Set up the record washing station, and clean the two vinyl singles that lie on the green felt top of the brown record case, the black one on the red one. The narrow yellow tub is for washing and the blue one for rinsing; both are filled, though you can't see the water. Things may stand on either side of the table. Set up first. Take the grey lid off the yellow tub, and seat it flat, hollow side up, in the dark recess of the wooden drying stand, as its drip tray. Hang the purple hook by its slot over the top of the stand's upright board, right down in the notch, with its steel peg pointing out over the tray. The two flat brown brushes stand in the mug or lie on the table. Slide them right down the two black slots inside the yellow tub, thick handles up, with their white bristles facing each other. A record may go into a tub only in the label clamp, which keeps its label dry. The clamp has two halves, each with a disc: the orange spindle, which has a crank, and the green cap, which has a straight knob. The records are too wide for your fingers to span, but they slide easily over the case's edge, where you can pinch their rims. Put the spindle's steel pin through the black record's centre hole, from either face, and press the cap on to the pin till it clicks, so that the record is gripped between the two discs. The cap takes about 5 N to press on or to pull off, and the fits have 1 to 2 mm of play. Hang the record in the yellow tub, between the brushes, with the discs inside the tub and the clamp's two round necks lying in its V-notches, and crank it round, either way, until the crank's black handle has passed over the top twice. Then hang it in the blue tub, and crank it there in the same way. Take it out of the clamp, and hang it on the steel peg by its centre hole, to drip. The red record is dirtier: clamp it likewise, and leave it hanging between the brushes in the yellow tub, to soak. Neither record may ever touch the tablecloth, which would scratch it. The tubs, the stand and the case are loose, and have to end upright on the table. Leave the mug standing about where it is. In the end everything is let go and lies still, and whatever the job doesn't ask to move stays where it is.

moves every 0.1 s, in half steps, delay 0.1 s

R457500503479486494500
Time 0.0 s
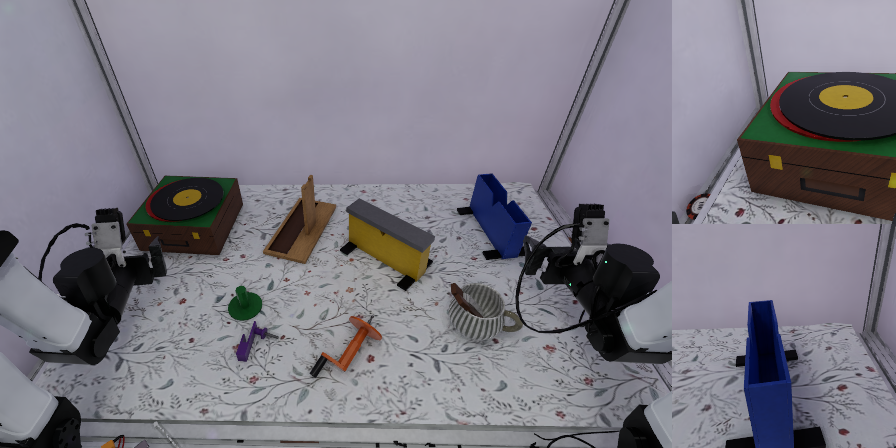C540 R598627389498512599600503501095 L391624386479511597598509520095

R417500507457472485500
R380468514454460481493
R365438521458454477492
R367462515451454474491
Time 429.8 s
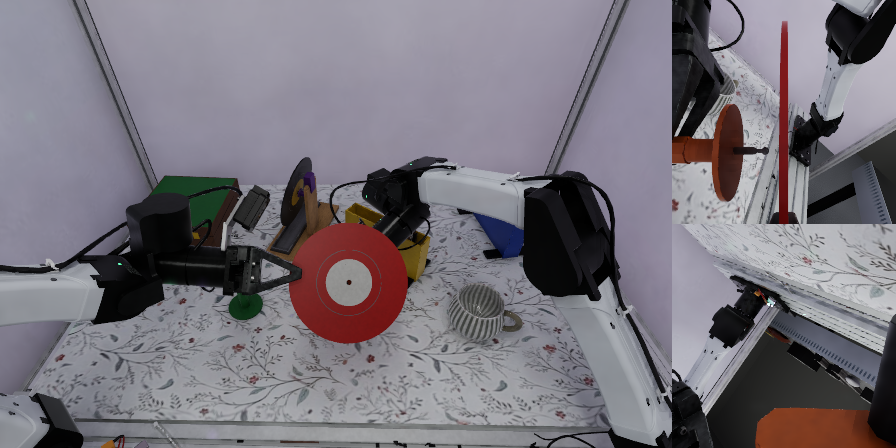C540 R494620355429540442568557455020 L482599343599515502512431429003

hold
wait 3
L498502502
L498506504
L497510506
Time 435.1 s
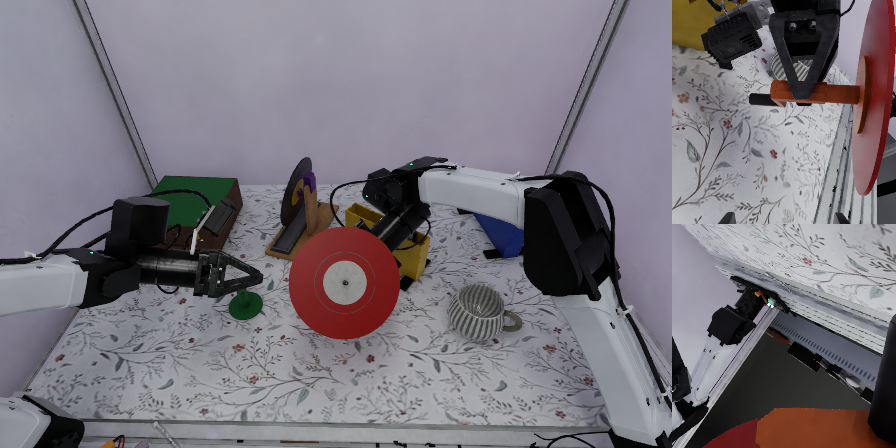C540 R494620355429540442568557455020 L462616355591538517538441428045

L406582546516494608505
L422572551510508606506
L426574550502514603500
L431564536497518594500
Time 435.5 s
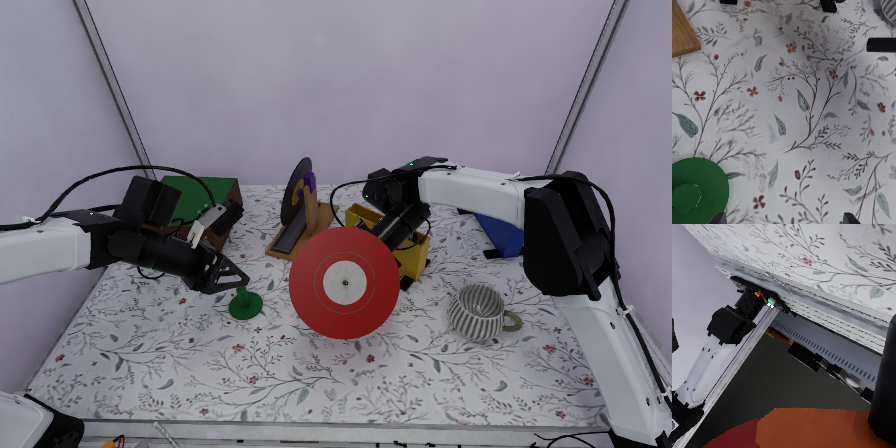C540 R494620355429540442568557455020 L450627366560576525563475426053

L441546527496522584500
L452528517498520568500
L460518514498518556500
L469510505497512540500
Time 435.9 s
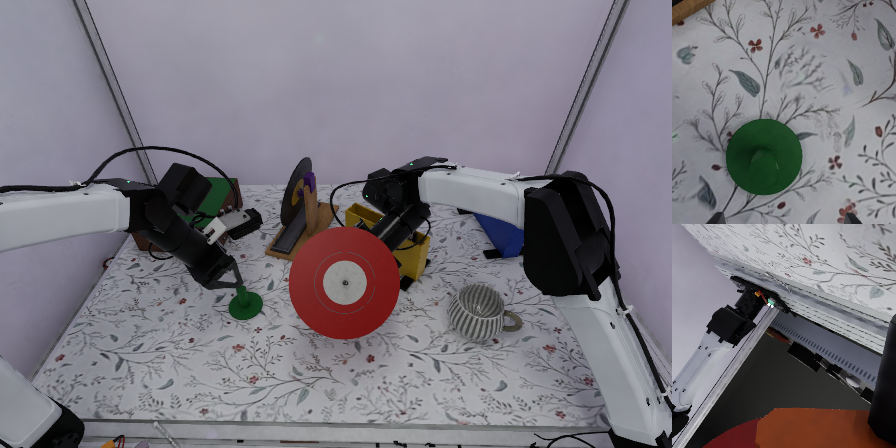C540 R494620355429540442568557455020 L444634371535592520560495420053

L478502499497508526500
L486496496498504516500
L493490495499502510500
L496488498499502508500
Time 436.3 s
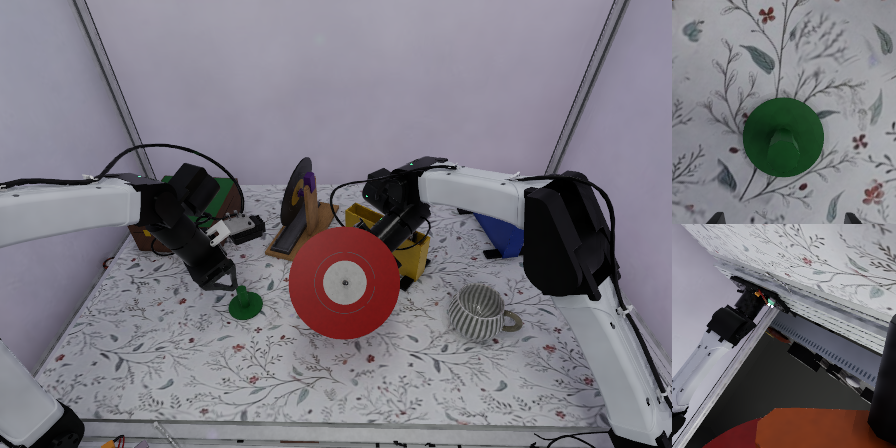C540 R494620355429540442568557455020 L442635371528594519558499419053

L498488498499502506500
L498488498
L498494498
hold
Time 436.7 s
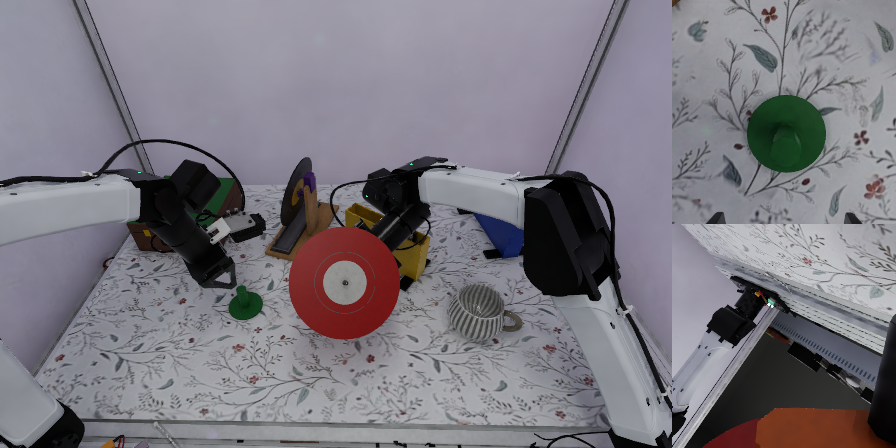C540 R494620355429540442568557455020 L442634371526595519558501418053

hold
hold
hold
hold
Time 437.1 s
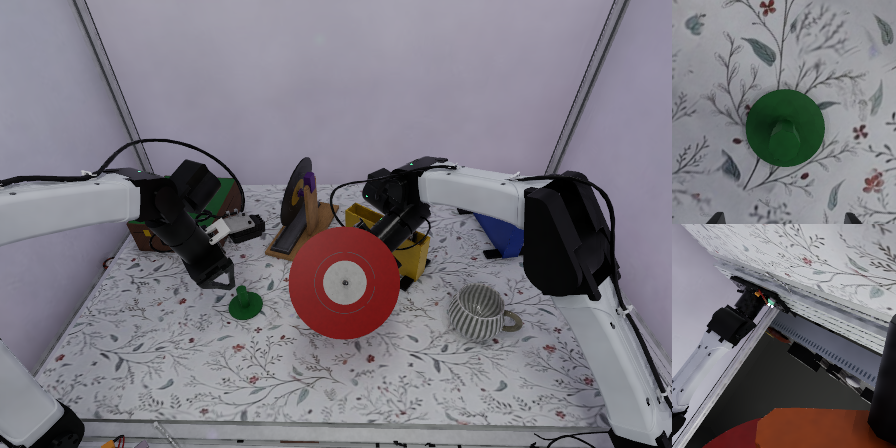C540 R494620355429540442568557455020 L441634371525595518557500418053

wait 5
L513526512502500500500
L520546518504500498500
L524554523
L518558520
L511556509
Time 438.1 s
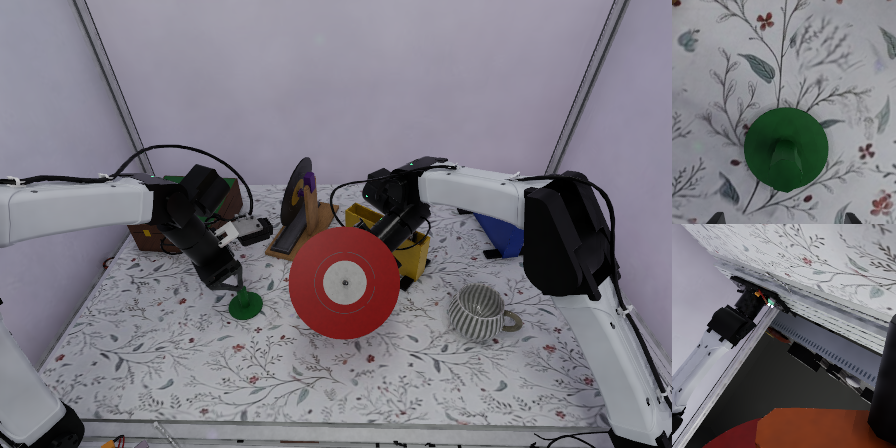C540 R494620355429540442568557455020 L445638373525595518556501417053

L506554503
L504548498
L500542496498494502500
L499538494498494502500
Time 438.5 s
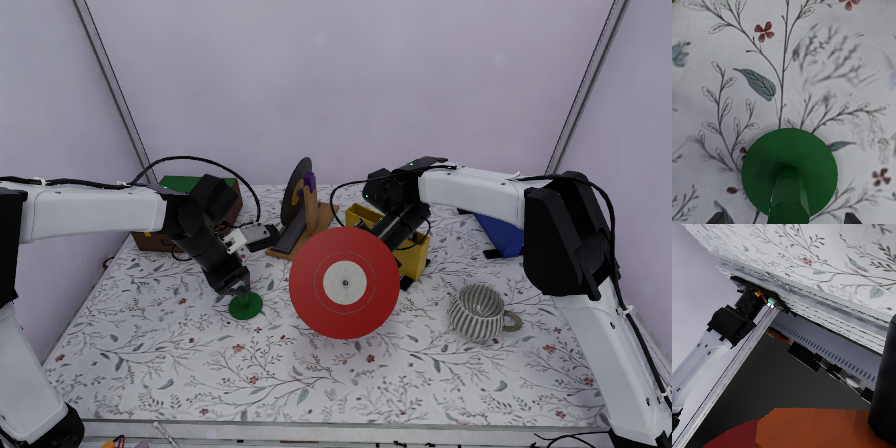C540 R494620355429540442568557455020 L447643375526595519555502416053

L495538491496494504500
L493540489496494504500
L493542487494494503500
L493538487494494501500
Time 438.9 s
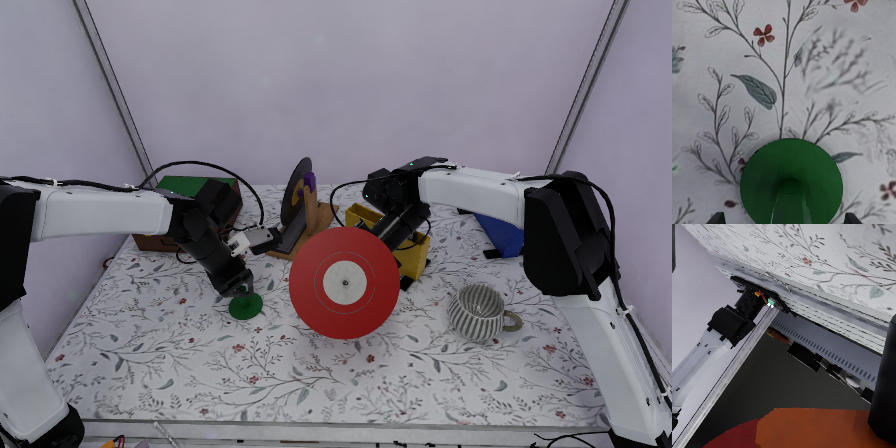C540 R494620355429540442568557455020 L447646376525595520555503416053

L493532487494494501500
L491526487496494502500
L492522485496494502500
L492520485496494502500
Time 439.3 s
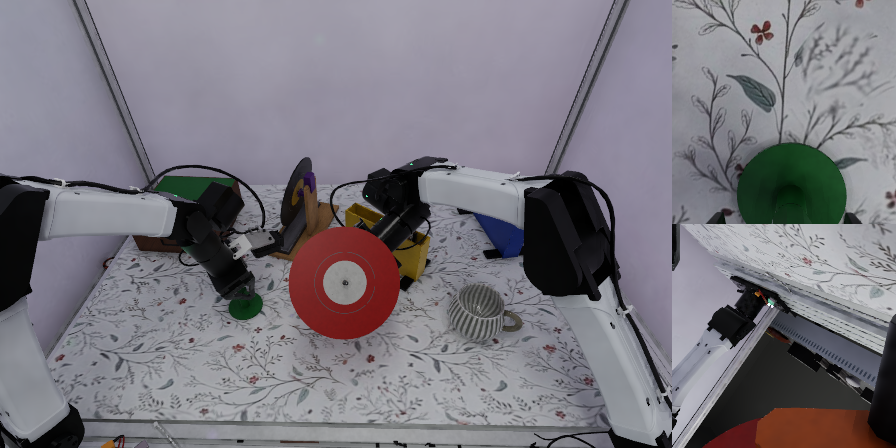C540 R494620355429540442568557455020 L448648376525595519555502416053

L492520485496494502500
L491516487496494502500
L495508493
hold
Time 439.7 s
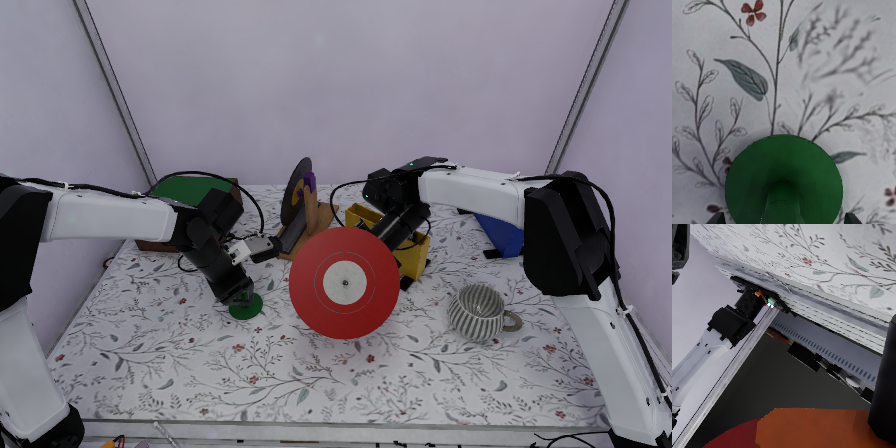C540 R494620355429540442568557455020 L446651374524595517557501418053

hold
hold
hold
hold
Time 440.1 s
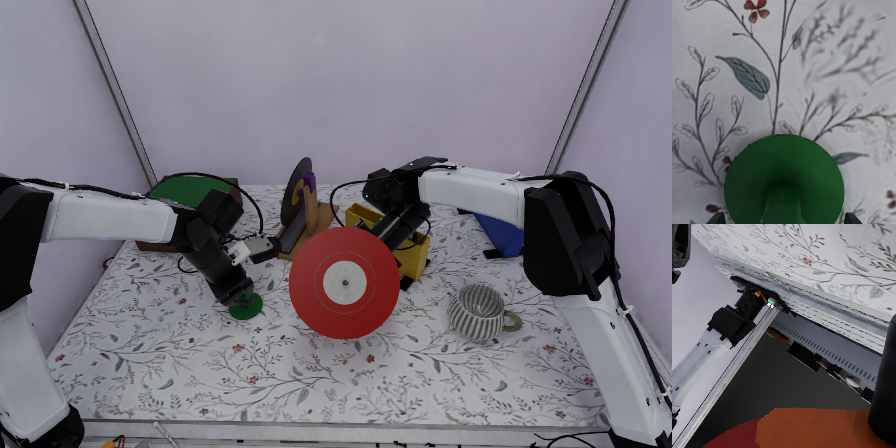C540 R494620355429540442568557455020 L446651374524595518557501418053

hold
L500498500500500500460
L500498500500500500460
L500498500500500500460
L500498500500500500479
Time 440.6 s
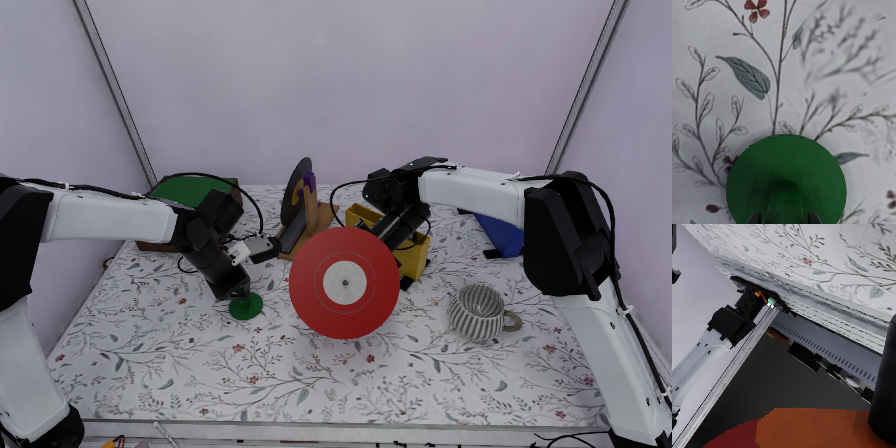C540 R494620355429540442568557455020 L446651374524595518558501418021

L500498500500500500480
L500498500500500500480
L497500494498500502490
L493502487494500503490
L492472485496502504490
L490440485495502506490
L488398479501506508490
L490360483509510507490
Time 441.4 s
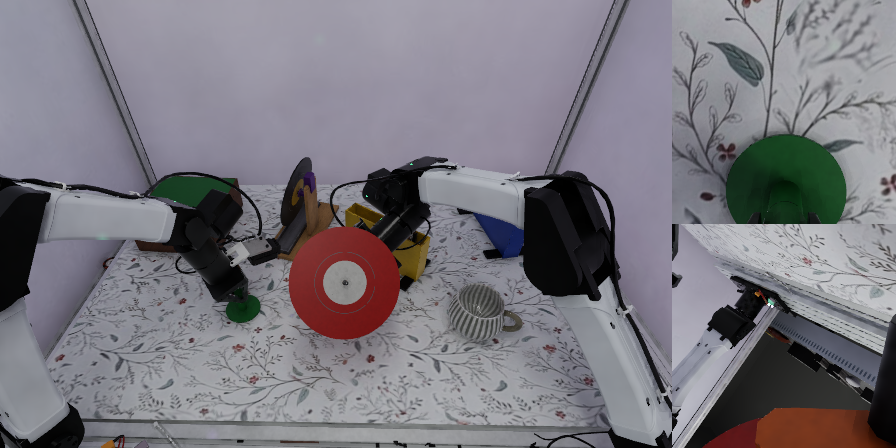C540 R494620355429540442568557455020 L445649372522596515558500418021

L493332487519514506490
L490328483521516508490
L493344471521516512490
L497362459520518518490
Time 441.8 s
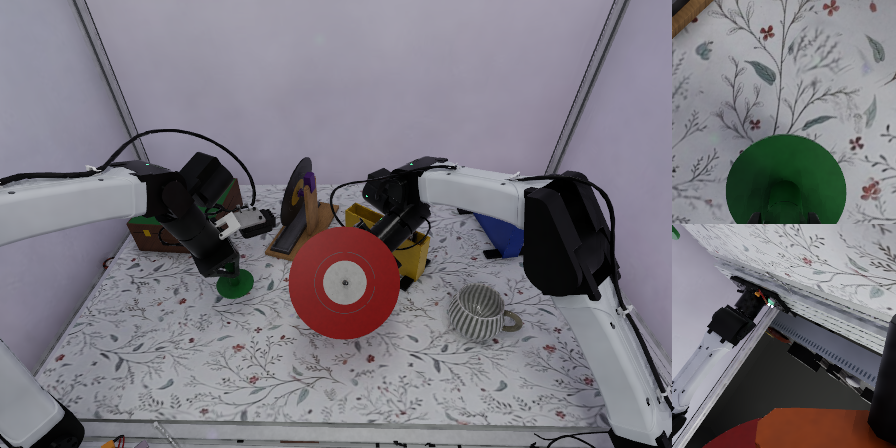C540 R494620355429540442568557455020 L446627371521595524554509416021

L509374443524520521490
L517374436528520523490
L532370427533522524490
L543366422538522522490
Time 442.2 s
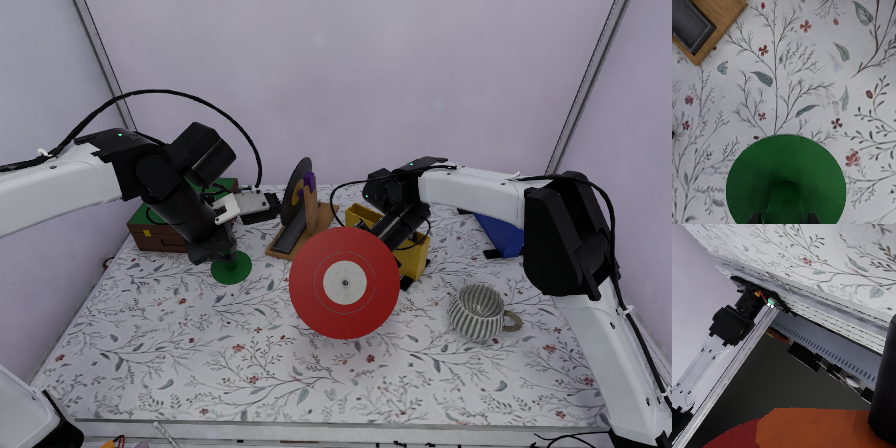C540 R494620355429540442568557455020 L451609363518593532542522412021

L553374420540522521490
L557384420540520521490
L561402428540516519490
L567418439540514519490
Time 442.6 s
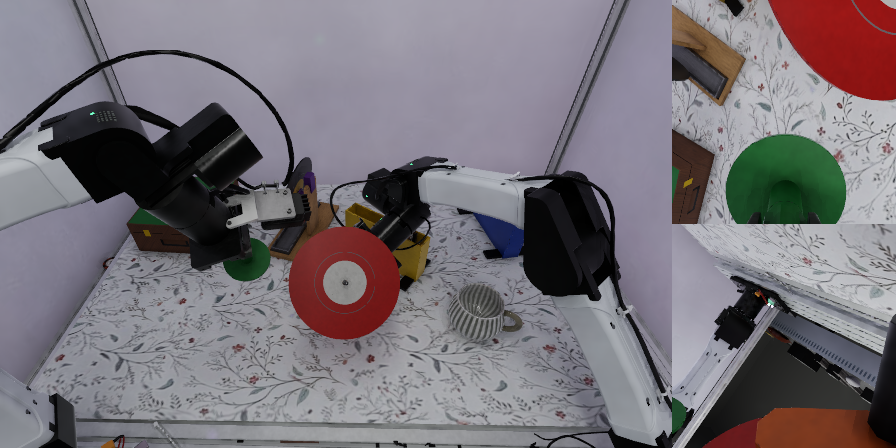C540 R494620355429540442568557455020 L466588345521586547520543412021

L574450452536510520490
L577468460534510520490
L578484471532506516490
L577492479531506512490
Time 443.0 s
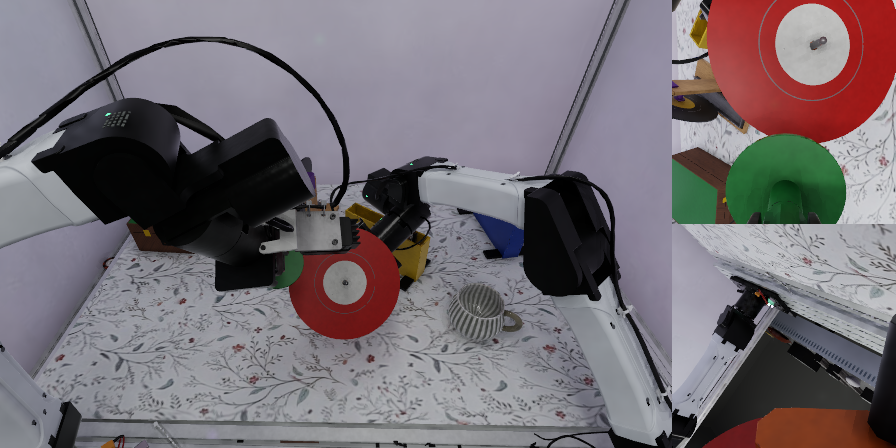C540 R494620355429540442568557455020 L479584335520581555507555417021

L574506484529506509490
L574516488525506509490
L573516492524504505490
L577510497522504501490
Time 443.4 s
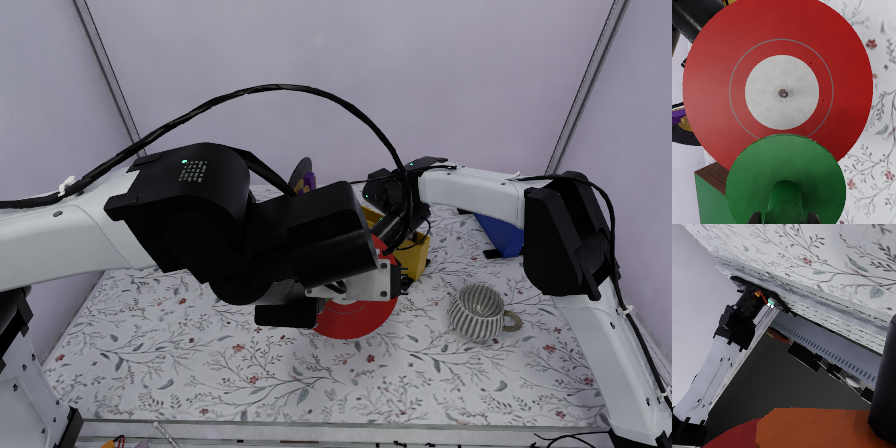C540 R494620355429540442568557455020 L490589329518577561495563422021

L570500502521502494490
L560492505521502492490
L547492515517500492490
L540492523517500492490
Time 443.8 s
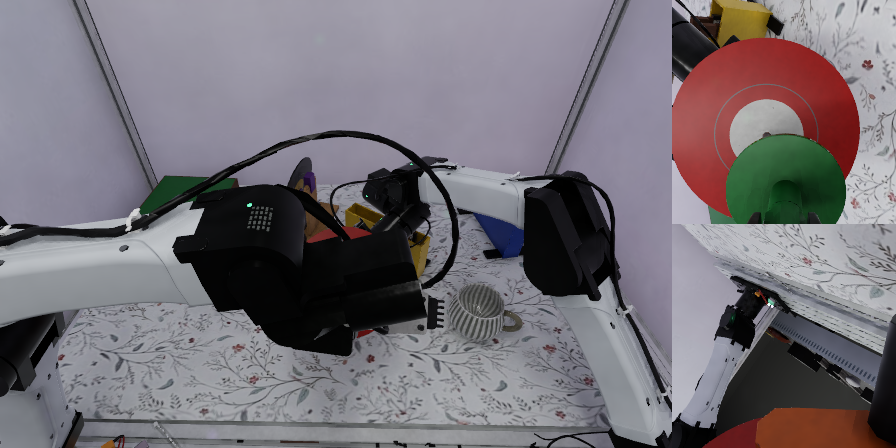C540 R494620355429540442568557455020 L499593326518574565491567426021

L528498533513500493490
L520506540513500495490
L507516545510498499490
L497522548510496503490
